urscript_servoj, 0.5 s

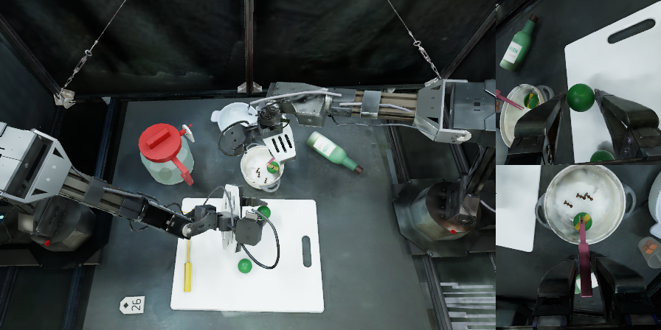R joints -21 20 -5 -1 78 -35, 153 -67 121, 1 -7 -100, 96 27 -1, 13. L joints -10 15 34 -69 -27 88, 8 -24 72, 26 -78 -58, -86 9 -51, 35. Camera -223 11 811, 44 0 -90, -3 -100 -1
servoj([-0.3585, 0.3448, -0.0811, -0.0238, 1.3631, -0.6056]) # right
rq_move(204) # right
servoj([-0.1811, 0.2665, 0.5932, -1.2082, -0.4639, 1.5353]) # left
rq_move(116) # left

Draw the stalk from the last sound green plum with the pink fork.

servoj([-0.3742, 0.2942, -0.0851, -0.0019, 1.3760, -0.5982]) # right
rq_move(255) # right
servoj([-0.1232, 0.2757, 0.6354, -0.5982, -0.3725, 0.6704]) # left
rq_move(131) # left
